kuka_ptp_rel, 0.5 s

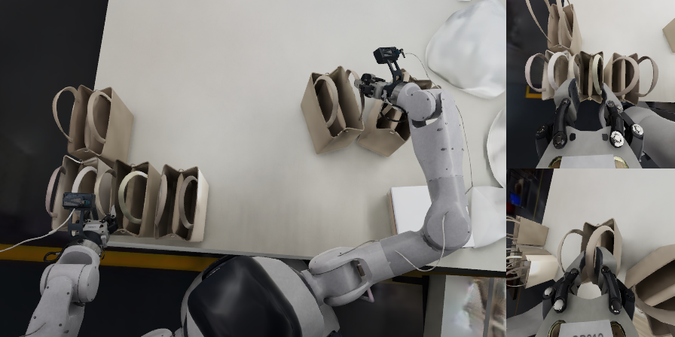R joints -82 24 75 -76 51 -12 54, 467 -559 352, 72 28 -63, -7 -88 -47, 16. L joints 75 22 -99 -130 -33 13 -45, 400 235 427, 67 -31 -67, -42 -91 0, 41. Camera 114 -61 1510, 20 -9 -97, -41 -91 0

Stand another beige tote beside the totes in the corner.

R: PTP_REL {A1 -0.06, A2 0.32, A3 0.38, A4 0.21, A5 0.33, A6 0.08, A7 0.40}
R: GRIP(0.0)
L: GRIP(40.7)
